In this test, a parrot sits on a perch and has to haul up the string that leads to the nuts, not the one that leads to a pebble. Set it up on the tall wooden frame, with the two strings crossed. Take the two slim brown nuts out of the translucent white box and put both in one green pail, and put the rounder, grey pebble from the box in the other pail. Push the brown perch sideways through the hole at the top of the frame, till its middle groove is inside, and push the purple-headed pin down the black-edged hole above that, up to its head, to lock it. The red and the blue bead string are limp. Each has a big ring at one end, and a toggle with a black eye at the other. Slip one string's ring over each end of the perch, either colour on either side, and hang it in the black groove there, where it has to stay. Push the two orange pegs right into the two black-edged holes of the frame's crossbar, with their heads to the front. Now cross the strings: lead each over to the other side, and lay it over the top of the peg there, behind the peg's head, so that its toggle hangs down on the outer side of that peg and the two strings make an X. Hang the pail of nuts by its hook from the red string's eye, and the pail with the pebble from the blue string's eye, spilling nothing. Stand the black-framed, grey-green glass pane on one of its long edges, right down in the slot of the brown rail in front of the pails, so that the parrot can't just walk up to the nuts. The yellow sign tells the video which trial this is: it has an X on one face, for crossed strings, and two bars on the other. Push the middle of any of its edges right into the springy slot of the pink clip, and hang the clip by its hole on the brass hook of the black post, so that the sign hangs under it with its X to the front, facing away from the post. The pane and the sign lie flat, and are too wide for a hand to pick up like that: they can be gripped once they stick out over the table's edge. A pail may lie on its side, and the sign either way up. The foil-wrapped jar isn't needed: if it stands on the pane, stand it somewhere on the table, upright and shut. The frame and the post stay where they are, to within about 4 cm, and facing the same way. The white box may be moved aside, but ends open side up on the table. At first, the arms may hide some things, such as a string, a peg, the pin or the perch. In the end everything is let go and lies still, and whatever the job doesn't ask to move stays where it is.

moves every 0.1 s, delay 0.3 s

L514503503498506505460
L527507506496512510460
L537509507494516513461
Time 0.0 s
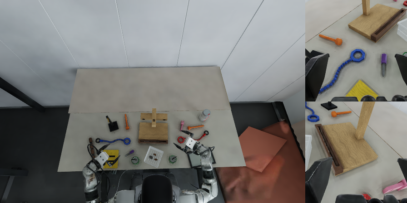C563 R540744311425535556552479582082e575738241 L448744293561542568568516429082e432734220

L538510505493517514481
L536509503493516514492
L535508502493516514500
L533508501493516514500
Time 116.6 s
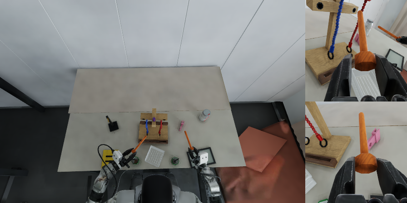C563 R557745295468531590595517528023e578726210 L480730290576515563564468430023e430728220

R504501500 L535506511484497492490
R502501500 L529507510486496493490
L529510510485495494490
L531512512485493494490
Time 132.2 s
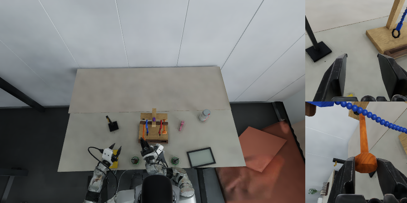C563 R486732306468520593544590495024e539748259 L452745300538536585592499460036e428722216

R499496498
R499496499
R499497499
R499498499
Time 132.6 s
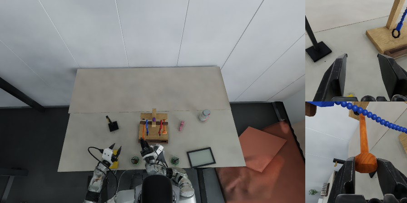C563 R486731306468520593544590496024e539748259 L452745300538536585592499460036e428722216

hold
hold
hold
hold
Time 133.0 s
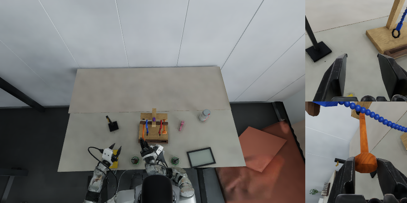C563 R486731305468519593544590497024e539747259 L452745300538536585592499460036e428722216

R500500503
R499500505500499501490
R499500508
R500502510500499501490
R501502508
R501502505
R501501503
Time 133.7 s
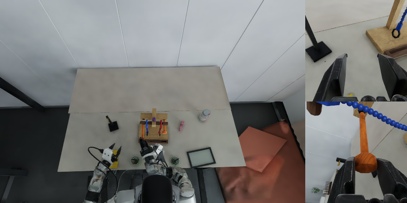C563 R485730306466518592543590498024e539747259 L452745300538536585592499460036e428722216

R501501503
R501500502
R501500502
R501501502
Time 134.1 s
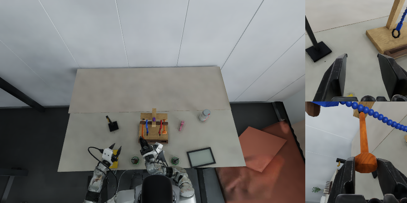C563 R485730307466517592542591499024e539747260 L452745300538536585592499460036e428722216

hold
hold
hold
hold
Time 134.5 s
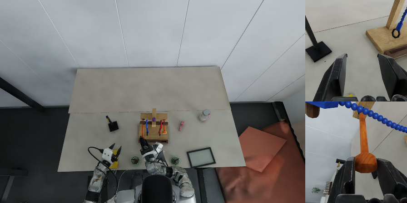C563 R485730308466518592542591498024e539747260 L452745300538536585592499460036e428722216

R501500501499500499507
R501500502
R501500503
R500500503
R500500504
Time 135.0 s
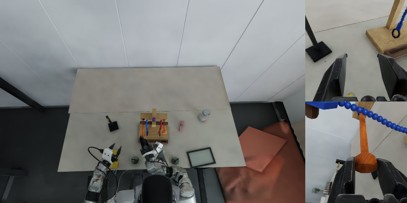C563 R485730308466518592542591498024e540747260 L452745300538536585592499460036e428722216

R499500504
R500500505
R500499506
R500500505
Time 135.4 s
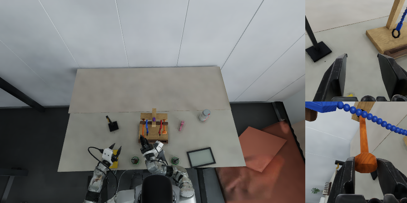C563 R486731309466519592543590497024e540746261 L452745300538536585592499460036e428722216

R500501503
hold
hold
hold
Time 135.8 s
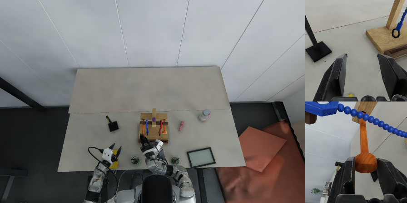C563 R486730311466518592543590498024e540746261 L452745300538536585592499460036e428722216

R500500504
R500500509
R500501511
R500500510
R500500509
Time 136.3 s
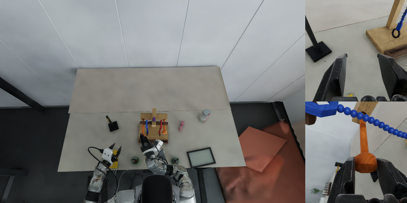C563 R486730312466519592543590498024e540746262 L452745300538536585592499460036e428722216

R501500509
R501500509
R501500508
R501500506
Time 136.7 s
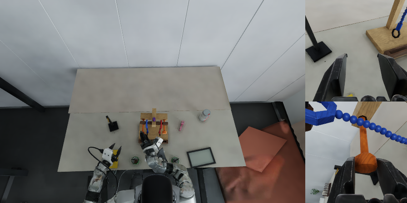C563 R486730315466519592543590497024e540745263 L452745300538536585592499460036e428722216

R500500503
R501500502
R502500502
R502500502
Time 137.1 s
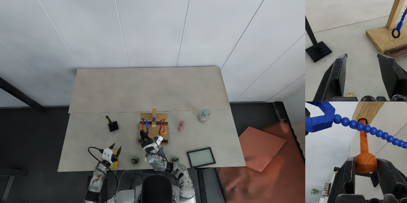C563 R485731317465519592543590498024e540744263 L452745300538536585592499460036e428722216

R501500502
R502500502
R502500502
R502500501
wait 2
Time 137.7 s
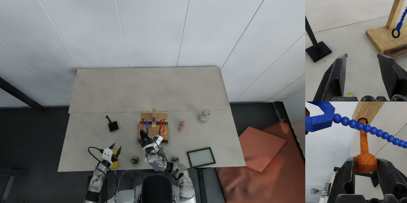C563 R485731317465519592543590498024e540744264 L452745300538536585592499460036e428722216

hold
R501499501500501500515
R501499501500500500515
R498499498501499500510
R497499497
R496498497
R497499497
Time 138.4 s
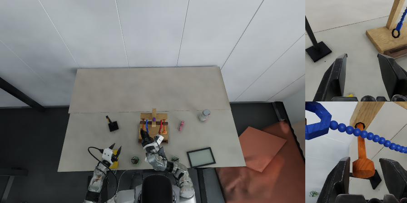C563 R487731318467519593543590496037e540744264 L452745300538536585592499460036e428722216

R498500498
R502500495
R506499493
R512498487
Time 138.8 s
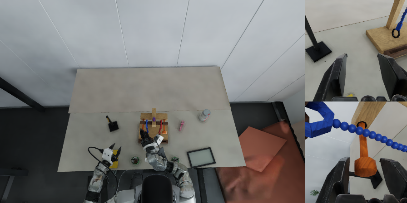C563 R486730318466518592543590498037e541744264 L452745300538536585592499460036e428722216

R516497483
R516501478501500497500
R514506475502499493500
R509514479504497487500
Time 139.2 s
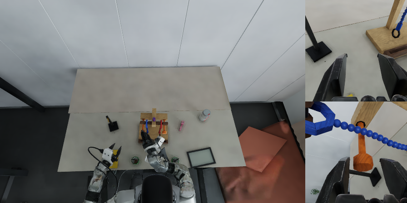C563 R489730315466519592543590498037e543745262 L452745300538536585592499460036e428722216

R505519485506495483500
R501523494507494481500
R500523500507493480500
R500523506507493479500
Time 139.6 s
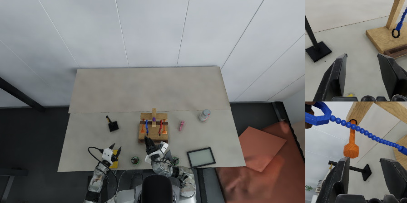C563 R493733307466519592552585501037e549746259 L452745300538536585592499460036e428722216

R501522509507493479500
R501522511506493479500
R501521512506493479500
R502520513507493479500
